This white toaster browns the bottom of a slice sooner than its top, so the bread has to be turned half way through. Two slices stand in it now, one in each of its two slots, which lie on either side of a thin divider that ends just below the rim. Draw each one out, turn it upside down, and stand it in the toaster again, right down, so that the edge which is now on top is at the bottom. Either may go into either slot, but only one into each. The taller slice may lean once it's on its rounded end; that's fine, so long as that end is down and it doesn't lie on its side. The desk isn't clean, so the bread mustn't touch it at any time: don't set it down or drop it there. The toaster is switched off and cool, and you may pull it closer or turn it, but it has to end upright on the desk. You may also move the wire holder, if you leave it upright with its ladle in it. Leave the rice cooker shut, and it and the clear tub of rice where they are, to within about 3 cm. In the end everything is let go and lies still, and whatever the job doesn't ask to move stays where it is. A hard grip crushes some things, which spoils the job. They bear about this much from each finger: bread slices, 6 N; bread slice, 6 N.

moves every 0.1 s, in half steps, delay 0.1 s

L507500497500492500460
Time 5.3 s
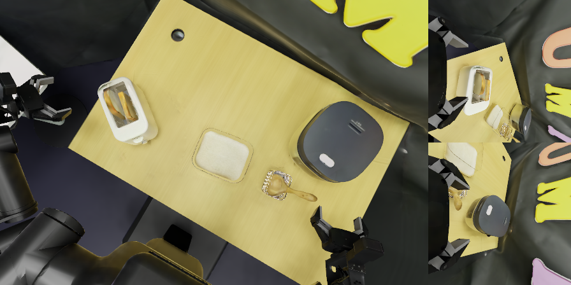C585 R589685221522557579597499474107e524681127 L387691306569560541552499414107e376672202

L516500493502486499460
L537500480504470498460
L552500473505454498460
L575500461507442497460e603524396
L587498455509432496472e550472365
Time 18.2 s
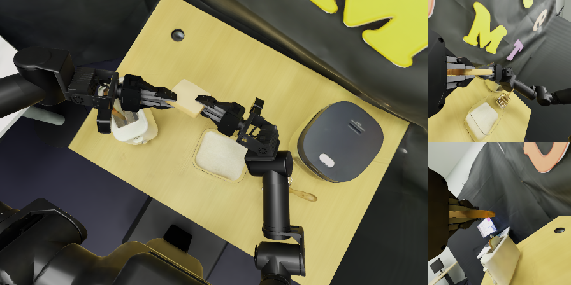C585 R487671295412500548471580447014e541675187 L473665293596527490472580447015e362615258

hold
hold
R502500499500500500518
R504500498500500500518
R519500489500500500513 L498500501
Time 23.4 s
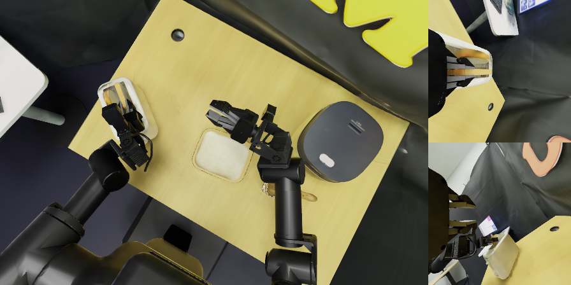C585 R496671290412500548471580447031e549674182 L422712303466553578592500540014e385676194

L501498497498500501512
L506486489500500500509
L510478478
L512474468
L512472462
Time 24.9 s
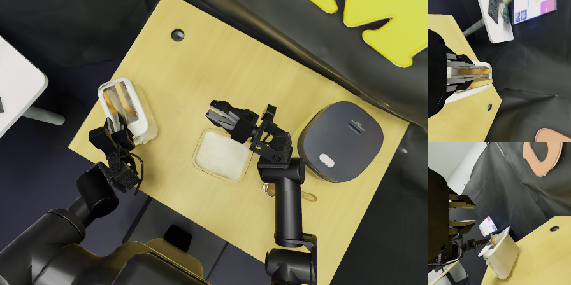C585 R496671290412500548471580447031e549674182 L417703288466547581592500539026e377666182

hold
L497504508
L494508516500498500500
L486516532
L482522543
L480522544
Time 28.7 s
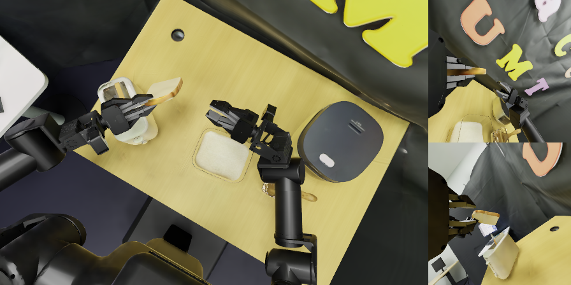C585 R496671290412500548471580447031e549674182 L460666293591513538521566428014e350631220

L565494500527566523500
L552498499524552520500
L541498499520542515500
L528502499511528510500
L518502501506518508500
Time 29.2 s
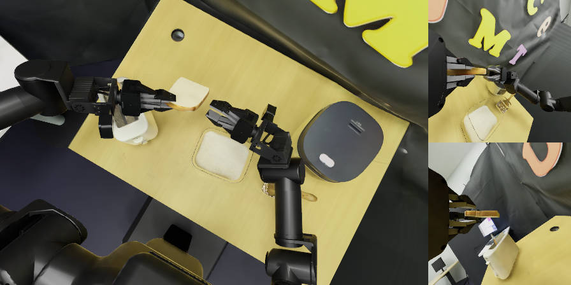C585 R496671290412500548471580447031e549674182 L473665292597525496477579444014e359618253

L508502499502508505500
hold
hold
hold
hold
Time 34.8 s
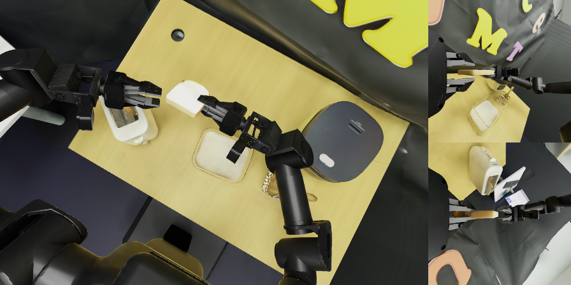C585 R488672295412500548529421554013e554665193 L464662294596527490472580446031e358620251

L540512491
L538512488
L532514488
L525512491499500503487
L518510492499500503487
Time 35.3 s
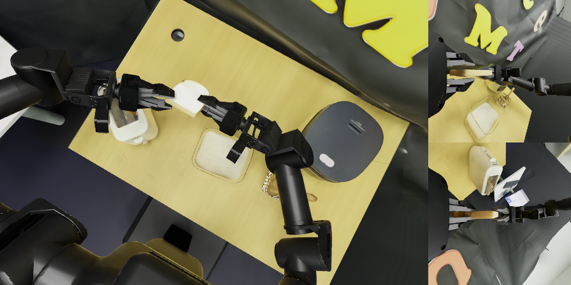C585 R488672295412500548529421554013e554665193 L472664293596527491472580447030e361616256

L508506494498502501485
L503504497498502501491
L500502500501500502495
hold
hold
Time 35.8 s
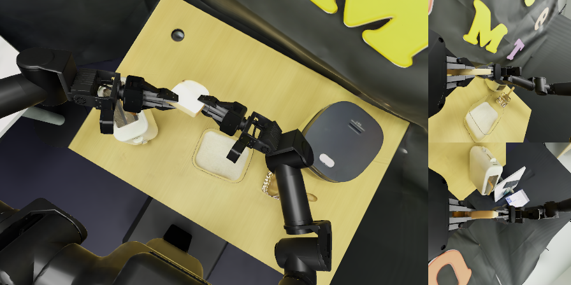C585 R488672295412501548529421554013e554665193 L474665292595528490471579446014e362614258

hold
hold
R502500499500500500519
R504500498500500500519
R519500489500500500513 L500500500499498498500
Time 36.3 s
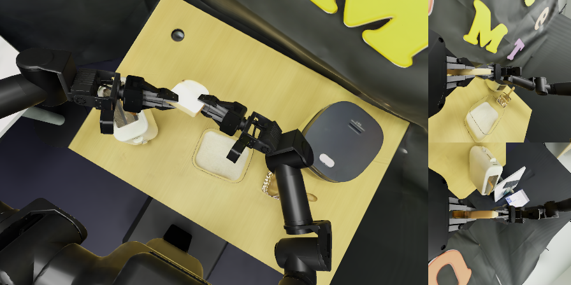C585 R488672295412500548529421554023e554665193 L474665292595528490471579447014e362615257

R533500481 L498500501
R542502477 L487502501494486496500
R542502477e533494475 L479502503490476493500
R529502485e526492484 L465496504483460486500
R514504492 L456494508479450481500
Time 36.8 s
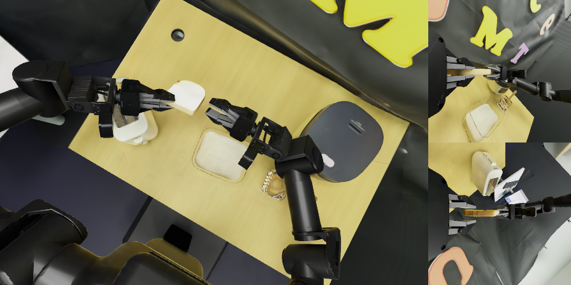C585 R496672291412500548529421554030e559665189 L471666293597526501480577439014e357622247

R504500494 L440496509474434474500
R503502497 L430498509468422472500
L421502504466418471500
L418504503466416471500
L418506503464416472500e531532351
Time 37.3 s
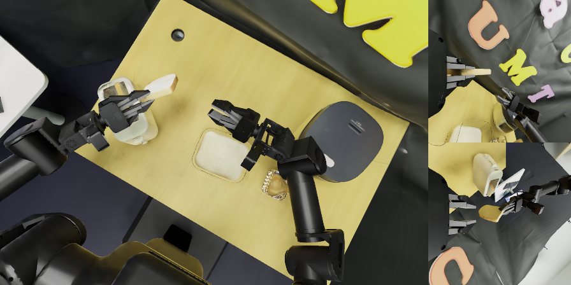C585 R497672290412500548529421554030e560664188 L454666297581512558542557429014e351638209

L421506500464418472500e544540372
L424498501467418471500
L426498502467418471500
L427498503467418471500
L431494506472418471500
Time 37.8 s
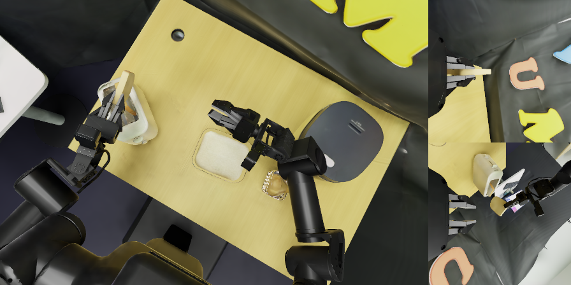C585 R497672290412500548529421554030e560664188 L431670298522527594593522472014e364651183

L437494510477424473500
L444496516482432473500e629618566
Re509494500 L453504516486444478500e588574566
Re509492500 L461516515488456483500
L477522508491472489500
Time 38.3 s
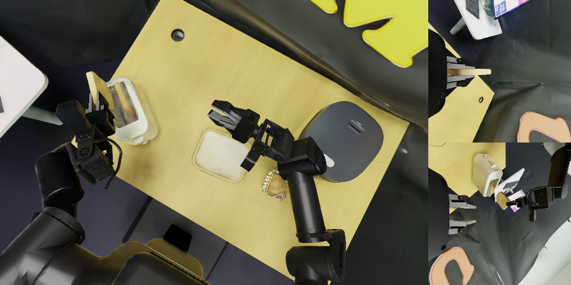C585 R497672290412500548529421554030e561664188 L415673299472548583595503530014e390677190

L487522506495484493500e496502515
L495518502497492497500e466488506
L499516498
L501508497
L501504497e487494501
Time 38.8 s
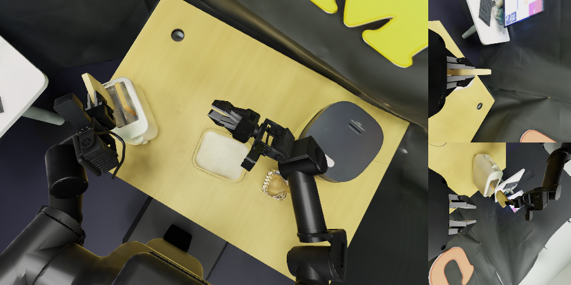C585 R497672290412500548529421554030e561663189 L413677300466553578592500540014e392679193

Le488496503
hold
hold
hold
L499510498
L499518498
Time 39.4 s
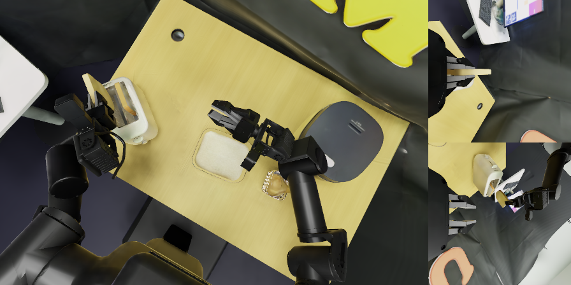C585 R497672290412501548529421554030e561663189 L413677300466553578592500540014e390678193

L501540497e471480478
L501558497e463474475
L502574495
L502580495
L501576493e477480486
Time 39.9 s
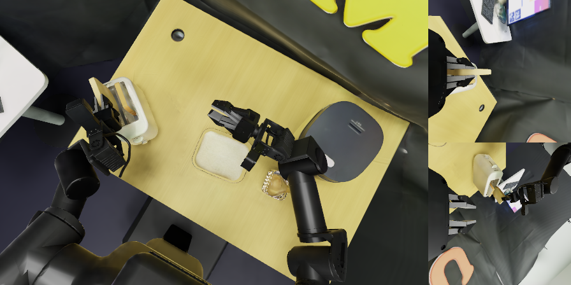C585 R497672290412500548529421554030e561663189 L413689300466552578591500540014e385674188

L501570493e472482497
L501558497
L501552497
L501540497e482490508
L501532497e475490513
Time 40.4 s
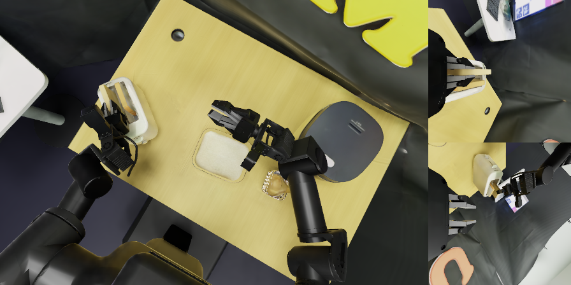C585 R497672290412500548529421554030e561663189 L413704300466553578591500541014e383672186

L500520500
L500512500
L500506500
Le489494505
Le489494505
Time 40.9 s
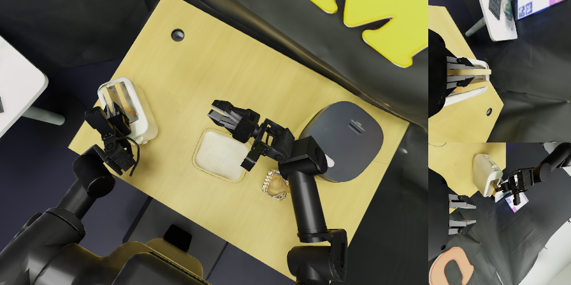C585 R497672290412500548529421554030e561663189 L413708300466553578591500540014e380671188

hold
hold
hold
L501500497500502500513
L500498496500502500513
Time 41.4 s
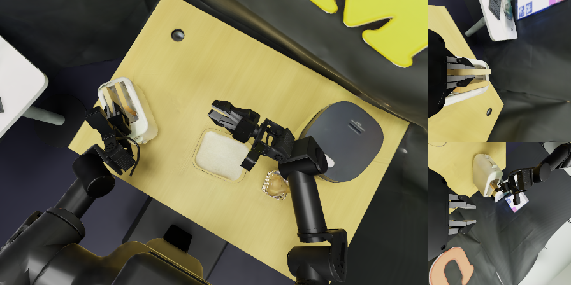C585 R497672290412500548529421554030e561663189 L413708300466553578592500540014e379671189

L509486481500500500509
L516474467
L524466450500500500520e489482474
L526460440500500500520e489478470
L530460439499502498513
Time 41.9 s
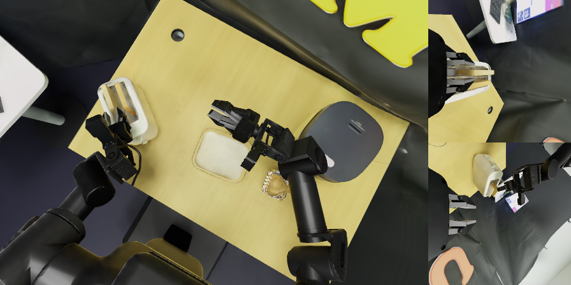C585 R497672290412500548529421554030e561663189 L416702292465552578591501541037e378668185

L529462437
L521472454
L515482469
L506490484
L504496494
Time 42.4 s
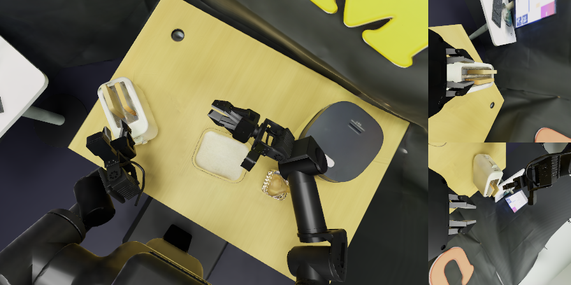C585 R497672290412500548529421554030e561663189 L421695281466553578592501540045e377664179

hold
hold
hold
hold
hold
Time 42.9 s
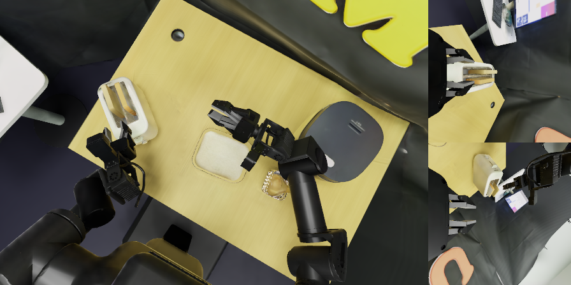C585 R497672290412500548529421554030e561663189 L421695280466553577592500540045e377664179

hold
hold
hold
hold
hold
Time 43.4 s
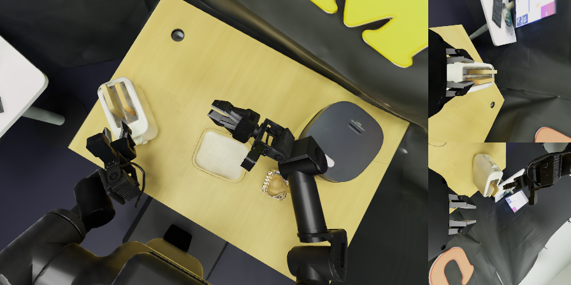C585 R497672290412500548529421554030e561663189 L421695280466553578592500540045e377664179

hold
hold
hold
hold
hold
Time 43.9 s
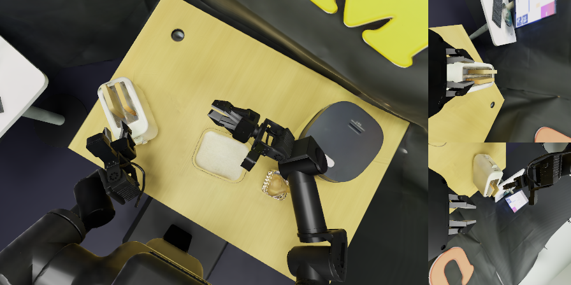C585 R497672290412500548529421554030e561663189 L421695280466553578592500540045e377664179

done
